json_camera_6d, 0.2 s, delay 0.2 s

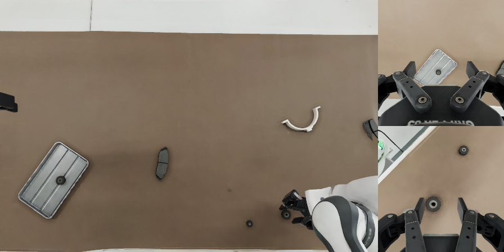R 329 290 802, -33 45 83, -67 -73 12, 55. L -452 -37 572, -1 13 99, 99 -11 3, 88. Camera 887, 1 -14 -99
{"right": {"position": [0.329, 0.290, 0.802], "rotation": [-0.658, 0.520, -0.544, -0.674, -0.729, 0.119], "gripper": 0.055}, "left": {"position": [-0.452, -0.037, 0.572], "rotation": [-0.109, -0.985, 0.130, 0.994, -0.107, 0.025], "gripper": 0.088}}

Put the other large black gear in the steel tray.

{"right": {"position": [0.340, 0.303, 0.818], "rotation": [-0.641, 0.546, -0.540, -0.695, -0.711, 0.106], "gripper": 0.056}, "left": {"position": [-0.452, -0.037, 0.572], "rotation": [-0.109, -0.985, 0.130, 0.994, -0.107, 0.025], "gripper": 0.088}}
